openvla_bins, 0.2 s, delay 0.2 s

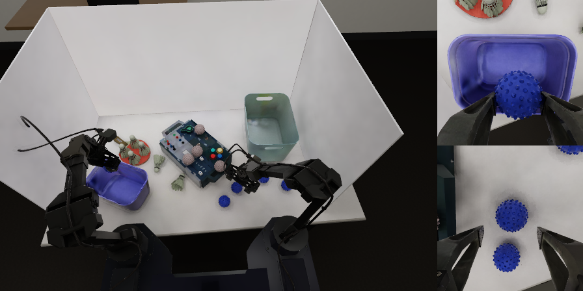R 88 175 1054, -11 43 90, 81 56 -17, 70. L -433 86 923, 4 46 89, 93 30 -20, 49. Camera 1054, 0 -55 -83

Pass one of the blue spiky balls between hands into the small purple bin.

126 135 142 128 128 128 255 128 143 152 128 128 128 130
